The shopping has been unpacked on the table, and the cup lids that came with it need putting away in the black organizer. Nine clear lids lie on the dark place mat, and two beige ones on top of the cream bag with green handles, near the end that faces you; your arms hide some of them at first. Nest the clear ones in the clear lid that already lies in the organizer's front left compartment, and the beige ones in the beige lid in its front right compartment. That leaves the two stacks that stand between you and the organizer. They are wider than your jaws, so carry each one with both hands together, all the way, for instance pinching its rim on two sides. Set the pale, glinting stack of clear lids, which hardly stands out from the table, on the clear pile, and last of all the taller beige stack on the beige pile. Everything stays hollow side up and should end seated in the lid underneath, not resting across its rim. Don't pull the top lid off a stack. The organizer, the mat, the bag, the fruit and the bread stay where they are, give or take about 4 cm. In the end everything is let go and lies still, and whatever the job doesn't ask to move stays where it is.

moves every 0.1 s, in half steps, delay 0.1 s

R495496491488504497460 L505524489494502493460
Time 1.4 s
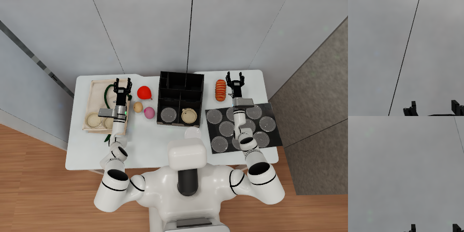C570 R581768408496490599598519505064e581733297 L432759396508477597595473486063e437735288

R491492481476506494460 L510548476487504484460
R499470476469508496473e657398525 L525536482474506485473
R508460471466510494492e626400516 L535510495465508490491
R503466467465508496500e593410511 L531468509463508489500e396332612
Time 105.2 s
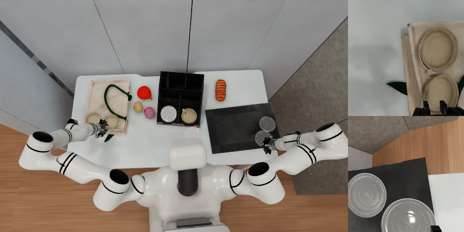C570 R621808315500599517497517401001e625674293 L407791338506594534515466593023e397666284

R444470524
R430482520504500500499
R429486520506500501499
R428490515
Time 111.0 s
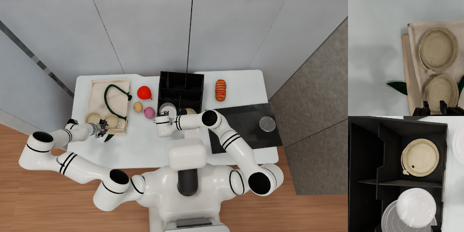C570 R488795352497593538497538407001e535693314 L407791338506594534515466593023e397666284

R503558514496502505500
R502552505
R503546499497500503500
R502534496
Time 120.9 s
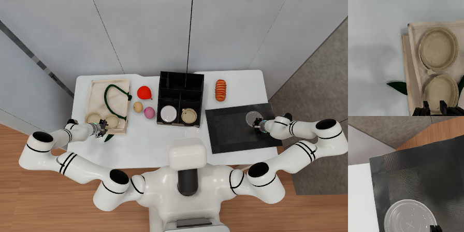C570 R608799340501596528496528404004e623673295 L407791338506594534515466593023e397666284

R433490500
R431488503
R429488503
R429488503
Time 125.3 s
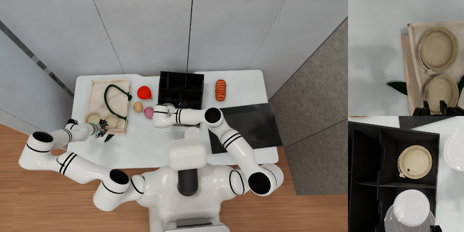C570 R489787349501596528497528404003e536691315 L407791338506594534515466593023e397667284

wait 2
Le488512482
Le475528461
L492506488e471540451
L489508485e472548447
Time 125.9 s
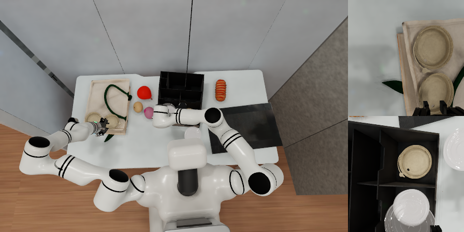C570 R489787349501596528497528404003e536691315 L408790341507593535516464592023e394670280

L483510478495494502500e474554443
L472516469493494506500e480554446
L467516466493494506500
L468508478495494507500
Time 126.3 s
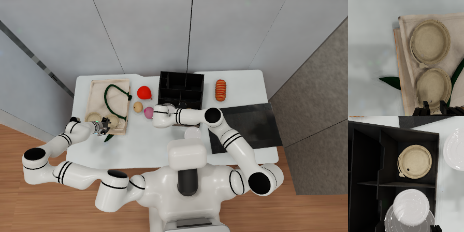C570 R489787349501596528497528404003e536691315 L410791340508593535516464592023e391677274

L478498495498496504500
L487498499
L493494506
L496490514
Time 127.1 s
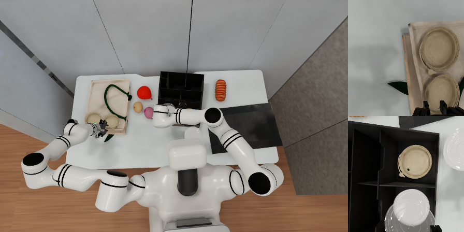C570 R489787349501596528497528404003e536691315 L407791338506594533515466593023e390679271

hold
hold
R502520510502498501498 L500518500500500500505
R504540517506496502498 L501538498500500500505
R507556518507496503498 L504542495
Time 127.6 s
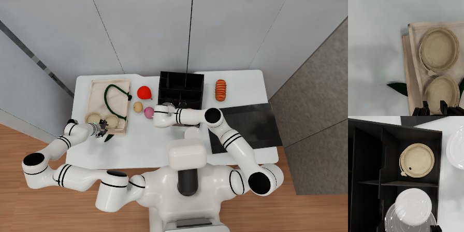C570 R489789351500596529498529404003e536693315 L406793338506594534515466593026e390681271

R506562516507496503498 L505534498
R505562513506496502498 L502526501
R503562508 L503524499
R503554503 L503516499500500500488
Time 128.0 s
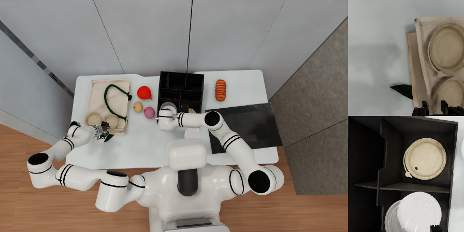C570 R490800355497594534499534406003e537699313 L407800338506594533515466593027e390686272

R503548499 L503512499500500500488
R501536494 L500508500502500501484
R499528491 L500506500500500500490
R499516493500498500516 L501504498500502500488
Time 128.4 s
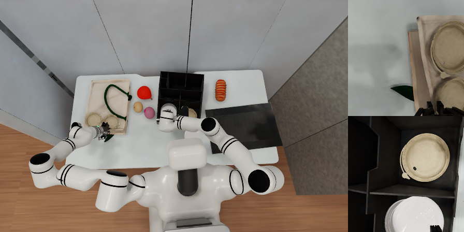C570 R490808356497594534499534406003e535705310 L407802338506594534515466593009e390688272

R498504495500498500516 L500502500500500500494
R500502496500498500512
hold
hold
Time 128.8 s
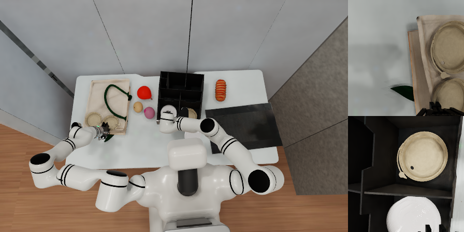C570 R490809356496594534500534406017e535705310 L407802338506594534515466593003e390688272

hold
hold
R500478496 L503478499
R499456493 L505456498
R501442487503500499505 L523448508
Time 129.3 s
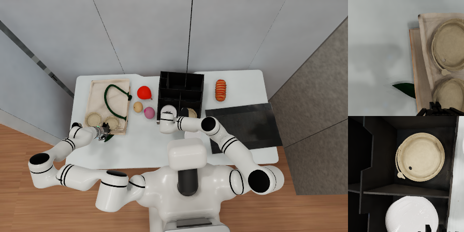C570 R490807354497594534500534406017e536703311 L408800337506594533515467593003e390686272

R500440474503500499505 L542454513
R513448464501492498500 L559472514
R527452468500488500500 L562484513506504502498
R549464477501482498500 L571490511504504500498
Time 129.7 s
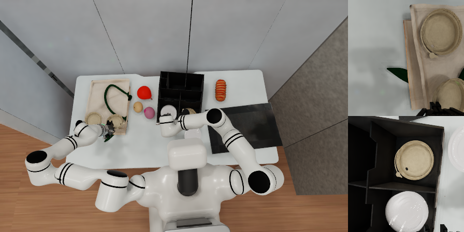C570 R491796347496594534502534406022e541694317 L417793338505594533513466593003e391683273

R562476487501480498500 L572492509
R570486495499480497500 L573492512
R571492497498478499500 L574490510
R571494497500478500500 L576490510504504500498
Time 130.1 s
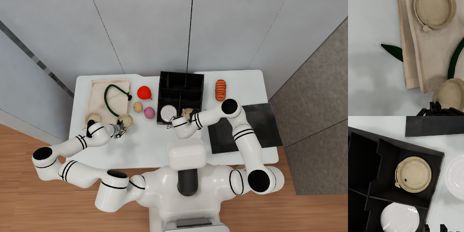C570 R503792343492594532518533407022e554688323 L431792338505594534514466593003e393689278

R571494496500480500500 L575490512
R571494496499478497500 L578490511
R571494497499478497500 L578490511
R571494497498480499500 L579492509505502498498
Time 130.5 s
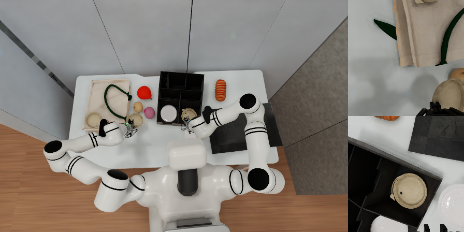C570 R517792341488595529535532412022e570684325 L445791339505594535515465593003e397696286

R571494496498480499500 L577492509
R571494496501480498500 L578492505
R571494496500480500500 L579490508
R570494495498478499500 L579492508
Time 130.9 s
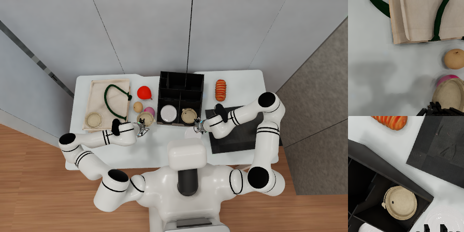C570 R531791338484595526550530419022e585679323 L459790340505593536514464592003e406703294

R573492496499480497500 L577492507
R570492495500480500500 L577492507503502497498
R571494496500480500500 L577492507
R571494496499482497500 L576494504
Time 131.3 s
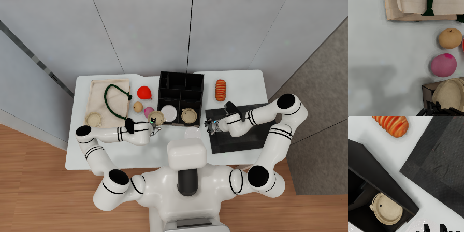C570 R545790336481596521564529429022e598673318 L474789341505593537514463592003e417708303

R569492497499482497500 L578494505
R567492496500480500500 L578494505503502499498
R567490500500480500500 L578494505
R568490498500480500500 L578496505
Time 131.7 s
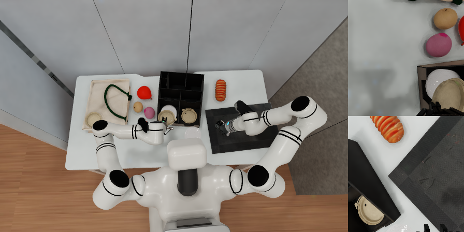C570 R560790333479597516576526440022e604665313 L488789341505592538515462591003e431711309

R561488504502480501500 L578494505
R548488505502484501500 L577494502503502497498
R531488509504486502500 L575496502
R512492507501488503500 L549498501
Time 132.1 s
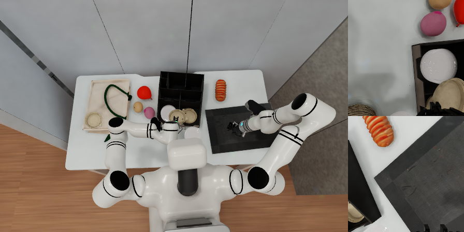C570 R574789332479597513583525451022e601657311 L502789342506592539515461591003e445712312

R502496505e486494507 L540496502
R488496508 L542496505
R496500500 L543496501
L537496500
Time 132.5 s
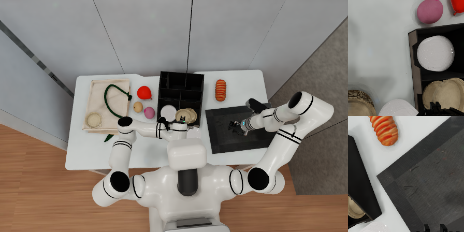C570 R574789332477597512585526454022e599656312 L510789343506592539515460590003e453712313

L530496500
L526496500
L522498500e518482508
L521498502e516480509
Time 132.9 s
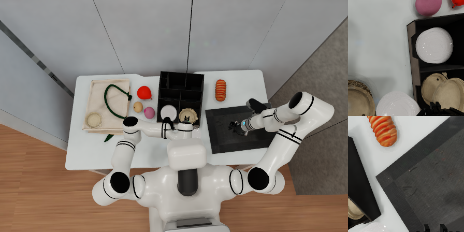C570 R575789332477597512585526454022e599656312 L515789342506592539515460591003e458712313

L518494508
L517494505
L518496499
L511498500
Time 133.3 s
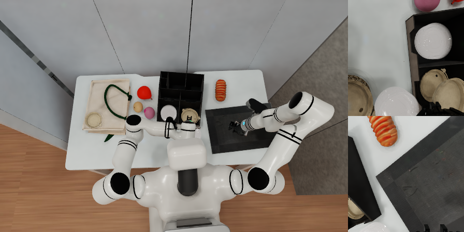C570 R574789332477597512585526454022e599656312 L518789343506592539515460590003e461709314

L506498501e502490505
L506498502e502490505
L502494505
L502496505
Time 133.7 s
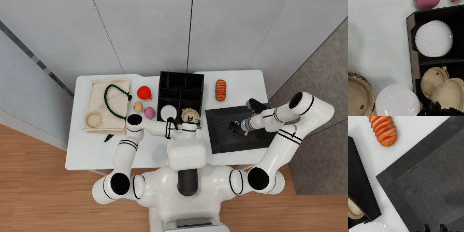C570 R574789332477597512585526454022e599656312 L519789342506592539516460591003e461708314

L501498503
hold
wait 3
L501514513493500501498
L499530528486500503498
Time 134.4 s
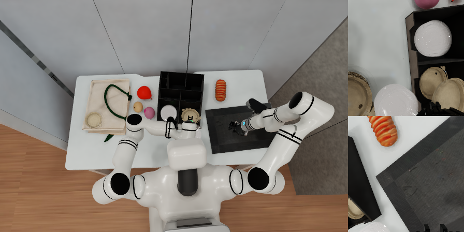C570 R574789332477597512585526454022e599656312 L519789343506592538515461591003e462708314

L500540537480498502498
L501546533477498503498
L504548526482498501498
L508548517487500501498
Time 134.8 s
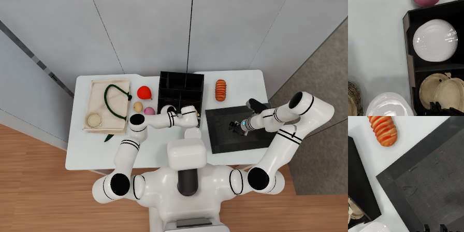C570 R574789332477597512585526454022e599656312 L518797351504597526516474595003e465708313

L506544507491500501498e536498491
L509538499e527500492
L507528499
L504522495
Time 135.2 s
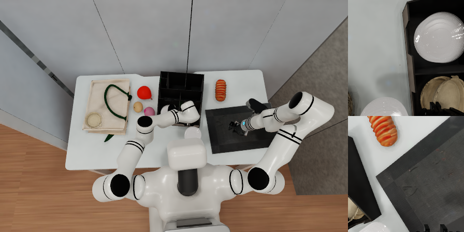C570 R574789332477597512585526454022e599656312 L518806354503598521516479596003e471708312

L502512494498500499514
L502506494498500499511
L502504496500500500508
L502502496
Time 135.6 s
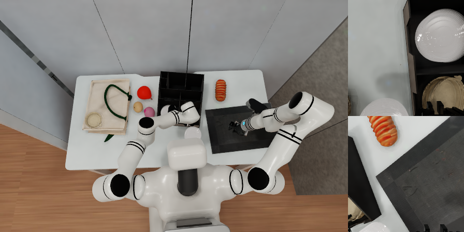C570 R574789332477597512585526454022e599656312 L519807354503598521516479596012e472709311

L500502496
L499502497
L497480497
L499456493
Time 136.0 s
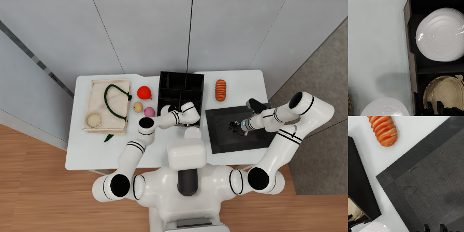C570 R574789332477597512585526454022e599656312 L519807353504598521516479597013e472708311

L493446482500500500510
L490446467500500500510e463464526
L469456465502500501507e450466525
L453460472
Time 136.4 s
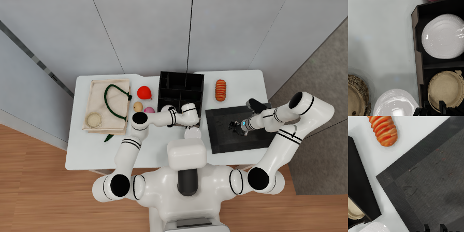C570 R574789332477597512585526454022e599656312 L518797346504598520516480597022e465704315

L435476485
L428488496
L423496502504498502500
L422498504
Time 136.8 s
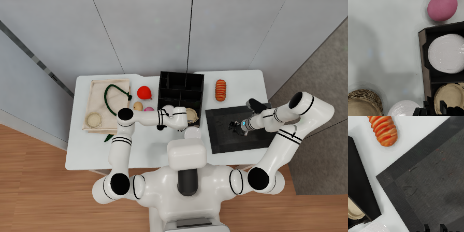C570 R574789332477597512585526454022e599656312 L507793343504598521517478596023e452701317

L422498504
L425498503503498499500
L425500503
L423500502
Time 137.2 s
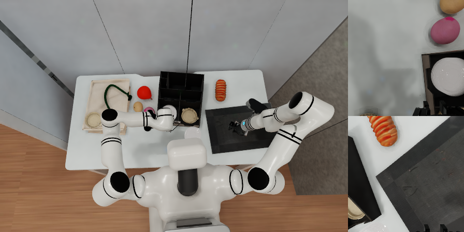C570 R574789332477597512585526454022e599656312 L492792342504597523517477596023e438700316

L425498503504498502500
L425500503
L426500501
L424498500503498499500
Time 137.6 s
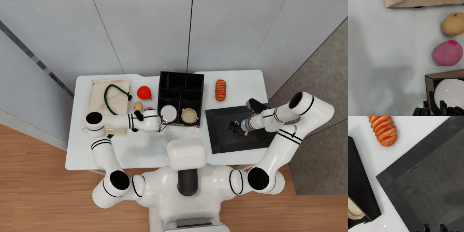C570 R574789332477597512585526454022e599656312 L478792343504597524517476596023e425698312

L424498500
L422500500
L423500498502498501500
L425500498
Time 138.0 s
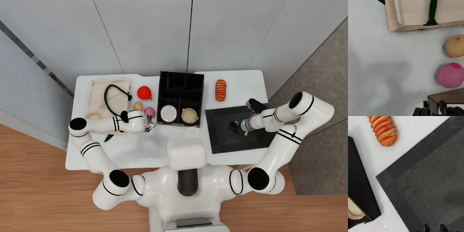C570 R574789332477597512585526454022e599656312 L464792343505597525517474595023e413694305

L422500500502496501500
L425498498
L425498497502498501500
L426498499
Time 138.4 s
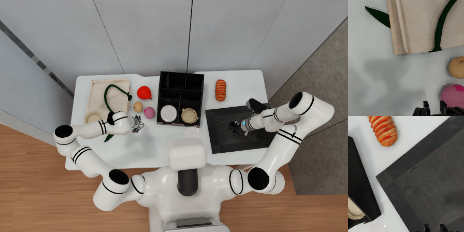C570 R574789332477597512585526454022e599656312 L449792343505596527517473595023e403690296

L425498497503498499500
L425498498
L423498498
L425498498502496501500
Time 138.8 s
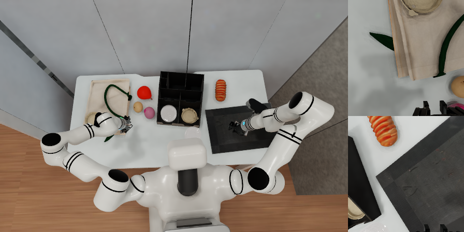C570 R574789332477597512585526454022e599656312 L435792342506596528517471594023e397685288

L425498497
L424500494502496501500
L425498497
L426500495503496499500
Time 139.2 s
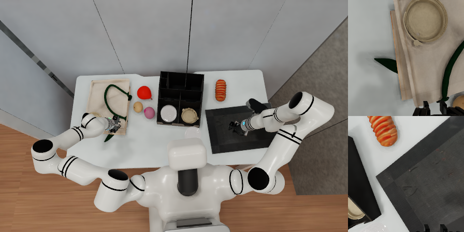C570 R574789332477597512585526454022e599656312 L421791343505595530517470594023e393681281

L428498496
L426498495
L429496498
L430498496503496499500
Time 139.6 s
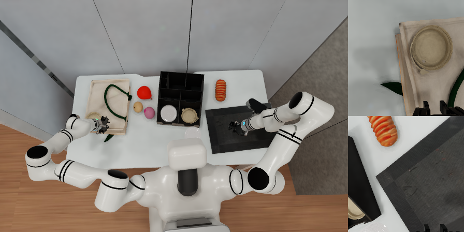C570 R574789332477597512585526454022e599656312 L406791342505595531518468593023e391679276

L431500494
L435504490
L465504491
L473504493
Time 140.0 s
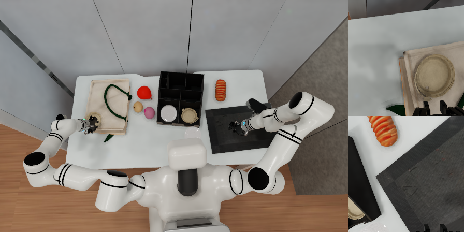C570 R574789332477597512585526454022e599656312 L392791342505594533517467593023e390681271

L472502499501498498500
L471502496
L481504494
L484502496
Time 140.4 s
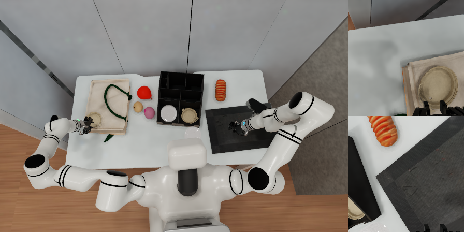C570 R574789332477597512585526454022e599656312 L386791342505594533516467593023e390684270

L488502497
L490502498501500498500
L490500498
L489502495
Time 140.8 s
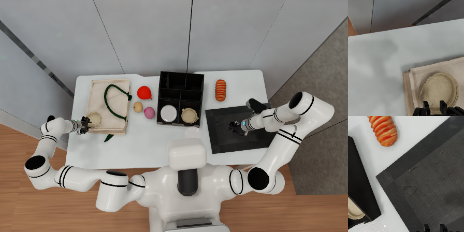C570 R574789332477597512585526454022e599656312 L383791342505594533516466593023e390685270

L490502498
hold
hold
L504500500
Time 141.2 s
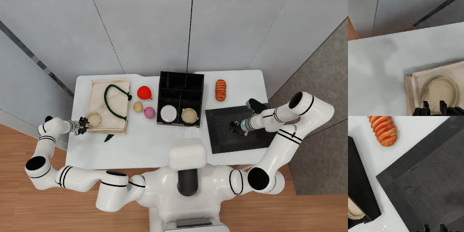C570 R574789332477597512585526454022e599656312 L381791342505594533516466593023e390686269

hold
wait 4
L503520499500500500505
L503540497500500500505
L502544494
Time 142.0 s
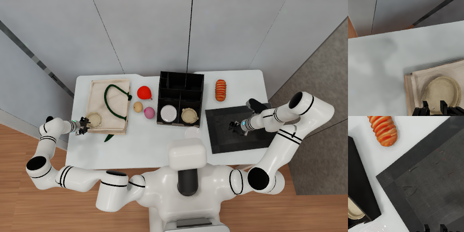C570 R574789332477597512585526454022e599656312 L381793342506594534515466593026e390688270

L502538496
L500530500
L500526500
L499516502502500501488
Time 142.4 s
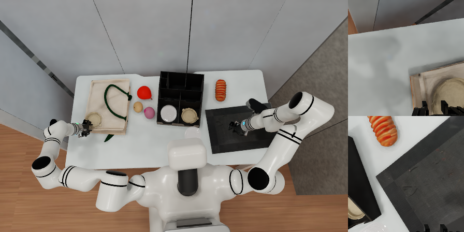C570 R574789332477597512585526454022e599656312 L382800341506594533515466593027e391693270

L501510503502500501488
L498508499500500500484
L498506499500502500490
L500502500500500500489
